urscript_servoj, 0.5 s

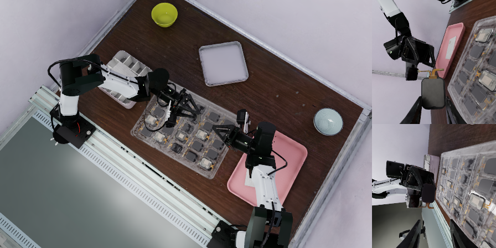R joints 26 93 49 3 -60 46, 273 -108 152, -4 94 -33, 14 -32 -94, 41. L joints -41 113 52 50 46 82, 282 -9 139, 3 -99 -14, -28 13 -95, 33. Camera -17 -179 1175, 23 16 -96, 58 -81 0
servoj([0.4509, 1.6212, 0.8630, 0.0501, -1.0459, 0.7982]) # right
rq_move(142) # right
servoj([-0.7200, 1.9793, 0.9162, 0.8670, 0.8087, 1.4303]) # left
rq_move(164) # left

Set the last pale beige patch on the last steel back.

servoj([0.3168, 1.4960, 0.9643, -0.7136, -0.7306, 0.2124]) # right
rq_move(167) # right
servoj([-0.7921, 1.9852, 1.1186, 0.4503, 0.5353, 1.1661]) # left
rq_move(193) # left
